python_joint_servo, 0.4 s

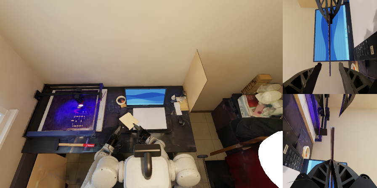R joints -117 -87 70 -113 -100 -25 -4, 364 79 163, 72 69 0, -1 1 100, 3. L joints 139 -55 -93 -121 67 -10 21, 342 176 165, 89 -45 -1, -1 0 -100, 35. Camera -82 31 1292, 55 -2 -84, -2 -100 0
right.servo_j([-2.038, -1.513, 1.230, -1.978, -1.740, -0.431, -0.070])
right.gripper.move(0.003)
left.servo_j([2.427, -0.955, -1.622, -2.104, 1.168, -0.177, 0.361])
left.gripper.move(0.035)

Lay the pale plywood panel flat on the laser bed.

right.servo_j([-1.981, -1.508, 1.205, -1.949, -1.715, -0.441, -0.053])
right.gripper.move(0.000)
left.servo_j([2.224, -0.983, -1.519, -2.055, 1.167, -0.150, 0.252])
